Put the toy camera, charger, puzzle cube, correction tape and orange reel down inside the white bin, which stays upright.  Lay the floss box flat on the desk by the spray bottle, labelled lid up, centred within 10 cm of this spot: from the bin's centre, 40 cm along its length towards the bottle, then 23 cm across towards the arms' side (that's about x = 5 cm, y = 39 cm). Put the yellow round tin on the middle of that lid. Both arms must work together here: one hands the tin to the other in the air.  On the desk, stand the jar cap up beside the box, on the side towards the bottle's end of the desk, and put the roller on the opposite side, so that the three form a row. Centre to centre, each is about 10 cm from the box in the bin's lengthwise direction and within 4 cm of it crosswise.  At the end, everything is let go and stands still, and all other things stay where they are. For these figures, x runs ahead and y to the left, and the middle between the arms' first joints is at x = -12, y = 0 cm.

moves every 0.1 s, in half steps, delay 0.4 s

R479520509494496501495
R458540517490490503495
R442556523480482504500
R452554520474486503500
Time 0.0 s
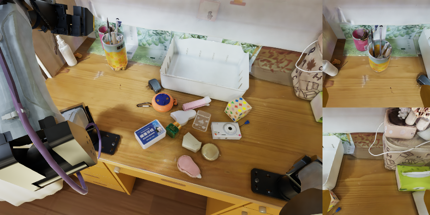C555 R612563317521554581597501475093 L440564362519555581598500478093

R462550521468488500500
R465558524464486500500
R464566522458484499500
R460570519457482497500
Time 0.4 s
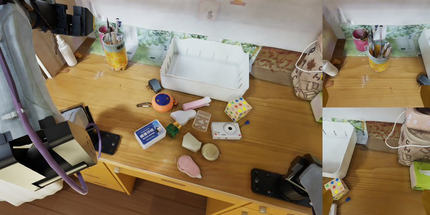C555 R602570320507561579599502490089 L440564362519555581598500478093

R454570516457480493500
R451568514457478493500
R451568512457478491500
R453564512458476489500
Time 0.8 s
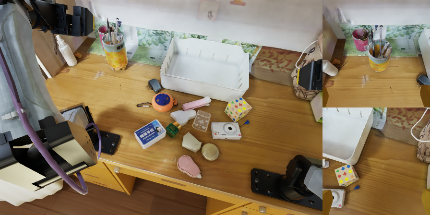C555 R593578325495574567600501506089 L440564362519555581598500478093

R451558512460474487500
R449554514462474484500
R454542516472476485500
R461534515478482486500
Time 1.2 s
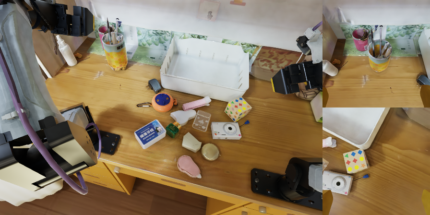C555 R584590329487588546597502523089 L440564362519555581598500478093

R471526511484486488500
R475518513489490489500
R483508512495494493500
R489508511499498494500
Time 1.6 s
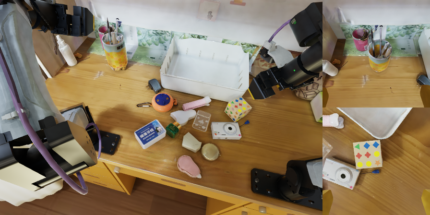C555 R574601332487596524593503538089 L440564362519555581598500478093

R493508513
R495512511
R495518509
R496522504
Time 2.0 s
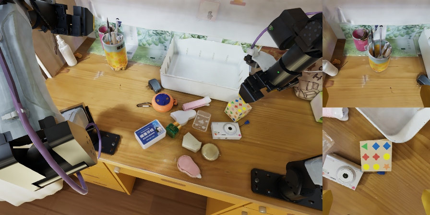C555 R570605332489598516590503544089 L440564362519555581598500478093

R498528500495502495500
R498526500495502495500
R500520498495502495500
R500514498
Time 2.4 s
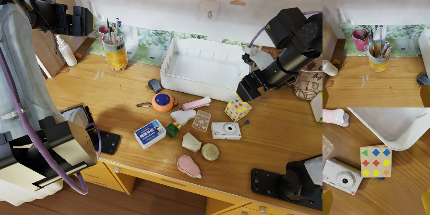C555 R569606334489598519590502544089 L440564362519555581598500478093

R502512496
R502512496496502496500
R503512494496502496500
R503512494495502495500
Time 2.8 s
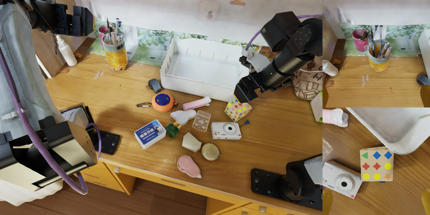C555 R568608335489598518590502544089 L440564362519555581598500478093

R503512494495502495500
R503510494495502495500
R503510494496502496500
R503510494496502496500
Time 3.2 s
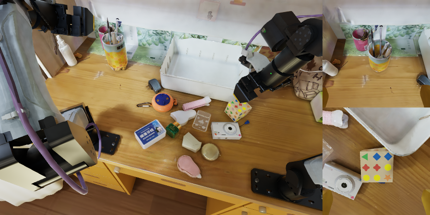C555 R568608335489598519590502544089 L440564362519555581598500478093

R503510494496502496500
R503510494496502496500
R503510494496502496500
R503510494496502496500
R502508496
R502504496
R500502496
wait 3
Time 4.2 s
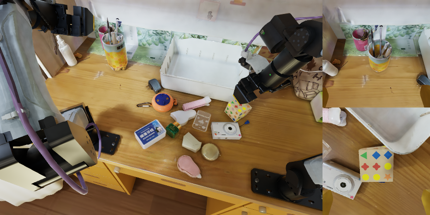C555 R569609335490598517590501544089 L440564362519555581598500478093

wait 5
R498530502
R497560508498498498500
R495556511
R492552521
R489540529512498503500
R489544527510498503500
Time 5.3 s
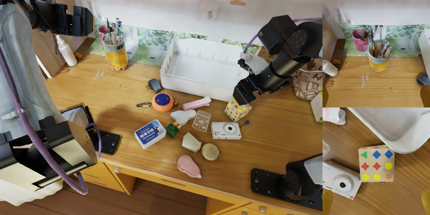C555 R569612334491598516590501543089 L440564362519555581598500478093

R489540527508498503500
R489530527511498505500
R491516525511498505500
R492512521508498503500
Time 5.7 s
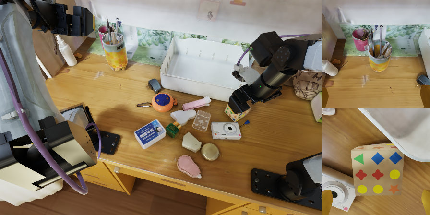C555 R569622334493599512590501544089 L440564362519555581598500478093

R492512519508498503500
R494516515506498503500
R495516511
R493516513
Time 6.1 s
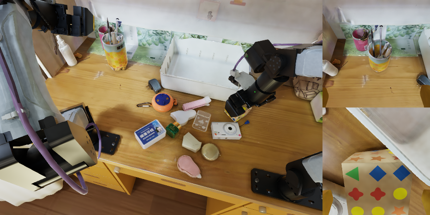C555 R568627335492599514590501544089 L440564362519555581598500478093

R494514515
R494510515
R493504513
R495500511
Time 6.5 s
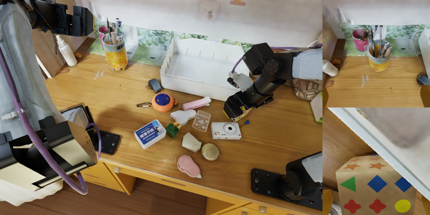C555 R568630336492599514590501544089 L440564362519555581598500478093

R495498509504498502460
R497498508504498502460
R497498508504498502460
R497498508504498502460
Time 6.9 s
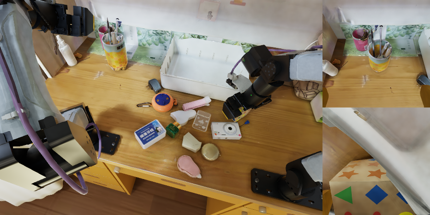C555 R568632336492599515590501544089 L440564362519555581598500478093

R497498508504498502460
R497498508504498502460
R497498508
R497498508
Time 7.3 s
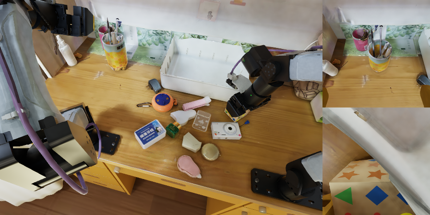C555 R568632336492599515590501544057 L440564362519555581598500478093

R497498508
R497498508
R497498506
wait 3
R499468506500494500490
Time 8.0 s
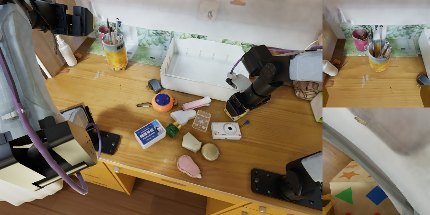C555 R567632337491598516590500544057 L440564362519555581598500478093

R497440510500488500490
R495426527500472500490
R493422543500460502490
R492440551500452502490
R489452574505448505490
R484456599513446511490
R478454619522444514490
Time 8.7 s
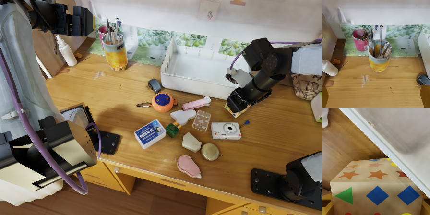C555 R567627339492599515586500551057 L440564362519555581598500478093

R473454642532442518490
R469456643541458521490
R468460641551474522490
R468462639557486521490
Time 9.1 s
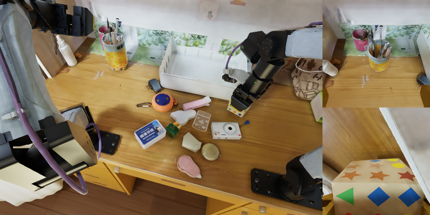C555 R568625338493600495571508570056 L440564362519555581598500478093

R468462639557494521490
R466462657555482522490
R468462657555484522490
R468464655557488521490
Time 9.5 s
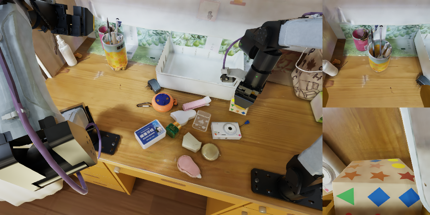C555 R568624338492598484557517581056 L440564362519555581598500478093

R470464653561496521490
R472464652563500521490
R472464650563502521490
R474464650563502521490
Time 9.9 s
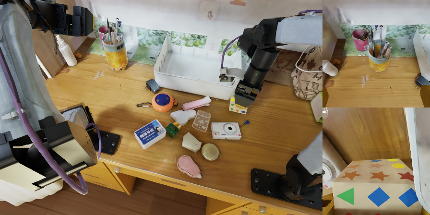C555 R568624339492598481550521584056 L440564362519555581598500478093

R474464650563504521490
R474464650563504521490
R474464650561504521490
R474464650561504521490
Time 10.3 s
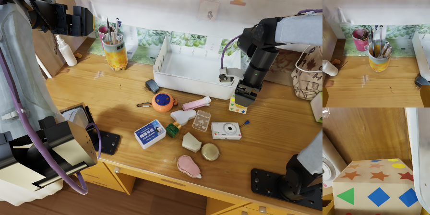C555 R567624339492598480548521585056 L440564362519555581598500478093

R474464650561504521490
R472464650561506519490
R472464650561506519490
R500500500500500500490
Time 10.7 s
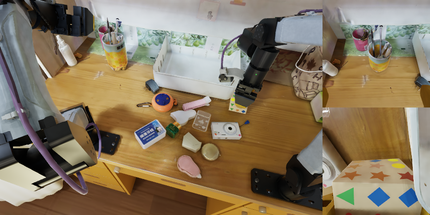C555 R567624339492598480547521586056 L440564362519555581598500478093

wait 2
R501498506
R501498506
R501498506
R502470498
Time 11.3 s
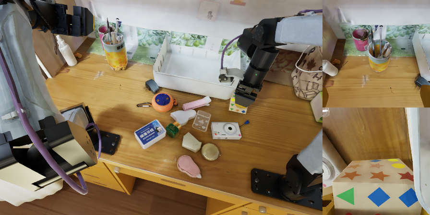C555 R567624339492598480547521586056 L440564362519555581598500478093

R503442492
R504412485
R507384477
R507368471
R508364467502502504490
R503390475504502514490
R497412490505502524490
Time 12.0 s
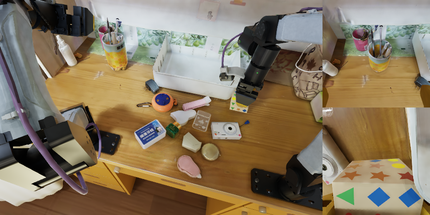C555 R568621339492598480547521586056 L440564362519555581598500478093

R486440514510498535490
R476454535517498544490
R464464553522494546490
R456468572528490545490
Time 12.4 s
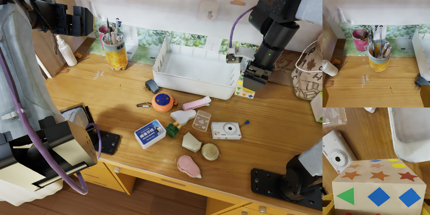C555 R567605342489599491546514588056 L440564362519555581598500478093

R460472557520490536490
R461478565515490526490
R462482571512488519490
R469482558508490515490
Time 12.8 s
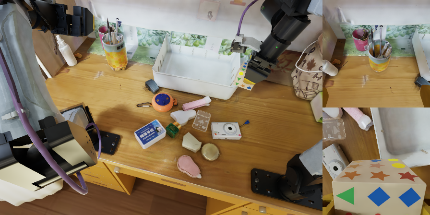C555 R566601349474597499544512589056 L440564362519555581598500478093

R467484560505488505490
R467484562502488496490
R469486546499488494490
R474512533494488483490
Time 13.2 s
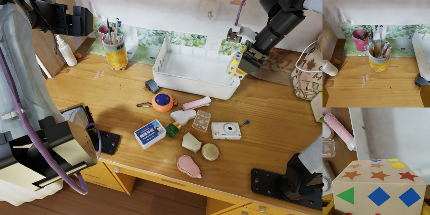C555 R562600360467594507540507592056 L440564362519555581598500478093

R483532524487488471490
R490528517489490475490
R500550496487494479490
R509564475488496485490
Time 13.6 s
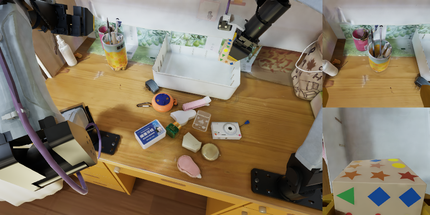C555 R557599373467594512535500594056 L440564362519555581598500478093

R509552477491498489490
R504556483495498495490
R497552492
R497544490
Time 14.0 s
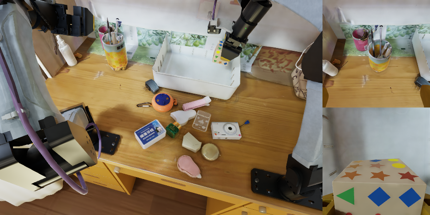C555 R555606378477597508531499595056 L440564362519555581598500478093

R497534490
R494522499508498503490
R494524497506498503490
R493516495506498503490
